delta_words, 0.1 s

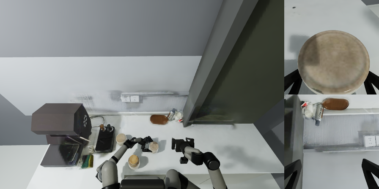R 244 800 363, -4 61 79, -100 -2 -3, 89. L 89 1179 465, 85 47 -22, -26 0 -97, 89. Camera 1227, 0 72 70, 100 0 0

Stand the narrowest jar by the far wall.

L right 13 near 3 tipnear 1 ccw 1 open 1
